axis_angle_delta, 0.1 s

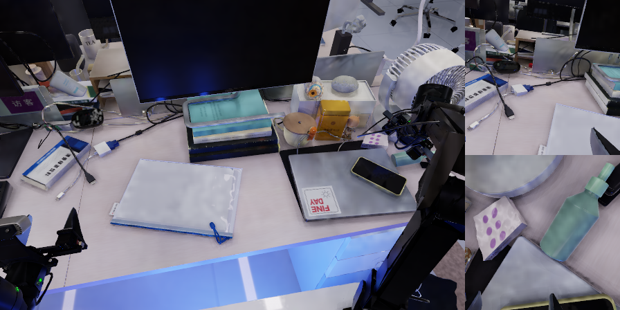R 388 -559 124, 46 -33 -82, -84 -46 -29, 46. L 237 293 204, 100 -8 -4, -7 -99 15, 88. Camera -112 -8 714, 66 -11 -74, -16 -99 0

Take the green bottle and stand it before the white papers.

right position: 0.2 -1.6 -2.3; rotation: 0.10 0.53 -0.84 14.3; gripper: 5.8
